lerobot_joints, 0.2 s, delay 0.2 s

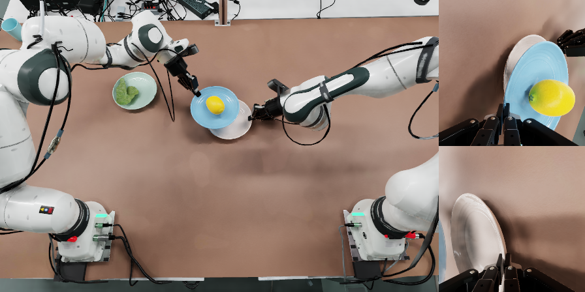R joints -23 54 57 -137 13 189 3, 419 -105 30, 4 67 -74, -3 -74 -67, 6. L joints -8 43 -21 -94 -31 117 34, 502 121 94, -44 -52 -73, -48 -55 68, 5. Camera -108 19 1021, 38 1 -93, -1 -100 -2
{"right_j1.pos": -23.2, "right_j2.pos": 53.9, "right_j3.pos": 57.0, "right_j4.pos": -136.8, "right_j5.pos": 13.1, "right_j6.pos": 188.9, "right_j7.pos": 3.3, "right_grip.pos": 7, "left_j1.pos": -8.4, "left_j2.pos": 42.6, "left_j3.pos": -20.9, "left_j4.pos": -94.2, "left_j5.pos": -31.0, "left_j6.pos": 117.0, "left_j7.pos": 33.8, "left_grip.pos": 6}

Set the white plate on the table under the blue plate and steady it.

{"right_j1.pos": -20.7, "right_j2.pos": 54.5, "right_j3.pos": 56.1, "right_j4.pos": -134.1, "right_j5.pos": 14.3, "right_j6.pos": 188.8, "right_j7.pos": 4.2, "right_grip.pos": 0, "left_j1.pos": -8.4, "left_j2.pos": 42.6, "left_j3.pos": -20.9, "left_j4.pos": -94.2, "left_j5.pos": -31.0, "left_j6.pos": 117.0, "left_j7.pos": 33.8, "left_grip.pos": 0}
